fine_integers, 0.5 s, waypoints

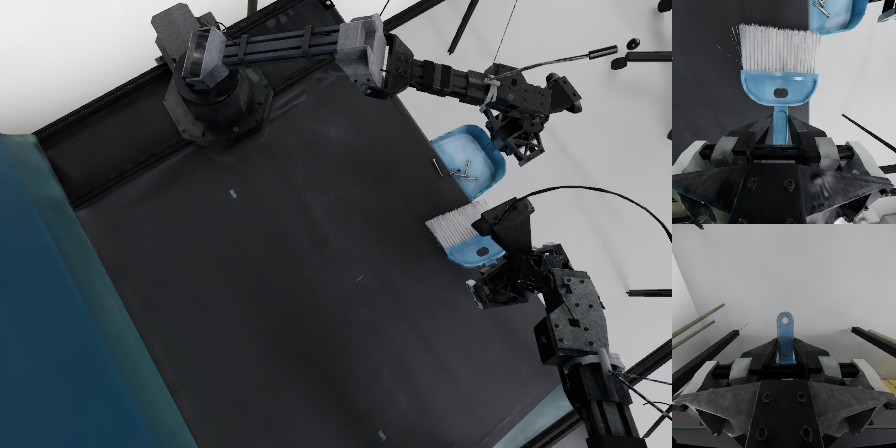R -482 -84 -49, -12 -1 -99, 0 100 -1, 22. L -254 124 91, -7 -12 -99, -99 11 6, 24. Camera 11 9 792, -10 -15 -98, -85 53 0
-48165,-8422,-4915,-63,-30217,82,2212,-25375,12433,9135,20043,-22383,691,2391

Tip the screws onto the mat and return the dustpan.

-47478,-7594,-4315,-431,-30204,72,0,-24292,13369,9526,19686,-22768,755,0
